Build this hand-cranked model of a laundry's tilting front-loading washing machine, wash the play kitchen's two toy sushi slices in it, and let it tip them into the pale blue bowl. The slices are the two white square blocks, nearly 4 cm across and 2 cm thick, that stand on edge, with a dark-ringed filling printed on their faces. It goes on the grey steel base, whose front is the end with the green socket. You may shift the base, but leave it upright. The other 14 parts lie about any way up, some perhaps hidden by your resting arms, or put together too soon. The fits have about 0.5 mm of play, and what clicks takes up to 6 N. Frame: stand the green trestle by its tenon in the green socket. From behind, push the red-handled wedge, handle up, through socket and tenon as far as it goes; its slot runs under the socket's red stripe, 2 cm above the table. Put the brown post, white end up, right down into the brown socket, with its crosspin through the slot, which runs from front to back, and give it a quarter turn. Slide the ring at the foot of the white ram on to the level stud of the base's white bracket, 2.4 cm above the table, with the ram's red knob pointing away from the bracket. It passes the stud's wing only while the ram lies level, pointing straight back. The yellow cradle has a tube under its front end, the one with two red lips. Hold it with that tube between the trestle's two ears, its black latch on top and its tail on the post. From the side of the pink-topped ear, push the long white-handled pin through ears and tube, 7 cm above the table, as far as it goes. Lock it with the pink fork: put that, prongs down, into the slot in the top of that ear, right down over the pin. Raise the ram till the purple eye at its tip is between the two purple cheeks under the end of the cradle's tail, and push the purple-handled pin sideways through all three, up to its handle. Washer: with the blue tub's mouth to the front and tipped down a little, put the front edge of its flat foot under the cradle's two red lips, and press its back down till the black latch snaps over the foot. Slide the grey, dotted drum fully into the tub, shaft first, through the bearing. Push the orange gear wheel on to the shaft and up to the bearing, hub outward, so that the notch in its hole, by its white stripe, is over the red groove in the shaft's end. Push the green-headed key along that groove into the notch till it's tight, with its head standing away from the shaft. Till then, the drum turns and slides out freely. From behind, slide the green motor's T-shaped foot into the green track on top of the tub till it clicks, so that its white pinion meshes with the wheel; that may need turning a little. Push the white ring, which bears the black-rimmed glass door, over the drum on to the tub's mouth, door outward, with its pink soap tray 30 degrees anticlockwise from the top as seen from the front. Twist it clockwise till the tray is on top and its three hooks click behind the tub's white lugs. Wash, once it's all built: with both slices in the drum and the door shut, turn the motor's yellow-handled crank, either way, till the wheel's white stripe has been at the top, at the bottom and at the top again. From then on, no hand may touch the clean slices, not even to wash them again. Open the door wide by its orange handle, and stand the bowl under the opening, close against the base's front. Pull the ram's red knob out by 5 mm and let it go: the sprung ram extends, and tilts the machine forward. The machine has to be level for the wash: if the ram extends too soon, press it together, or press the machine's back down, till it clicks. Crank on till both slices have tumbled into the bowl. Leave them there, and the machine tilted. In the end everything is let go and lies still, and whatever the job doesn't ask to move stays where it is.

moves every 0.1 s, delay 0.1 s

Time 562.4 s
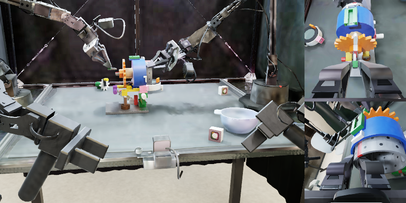C517 R497555511424533444483573566003 L462557514560577521485485598008

L500505501500499502493
L500505501
L500505500
L500504500
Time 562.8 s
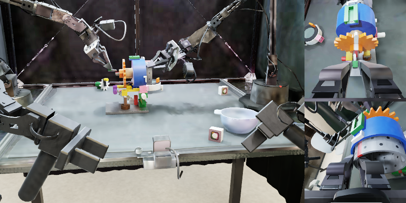C517 R497555511424533444483573566003 L462558515559578522484484598008

L501504500
L501505501
L502504500
L502502499
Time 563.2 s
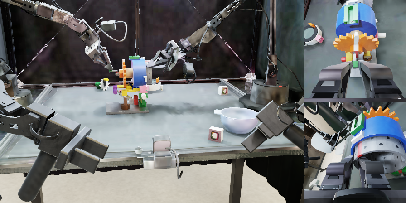C517 R497555511424533444483573566003 L463559515559578522484484598008

L503502499
L502502500
L502502500
L503502500499500499493
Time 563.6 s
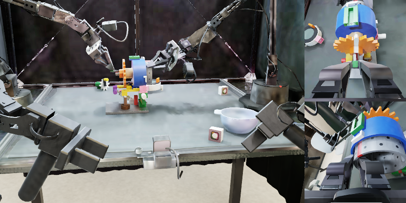C517 R497555511424533444483573566003 L464559515559578522484484598008

L503502500
L503502500
L503502501
L504502501501500499493
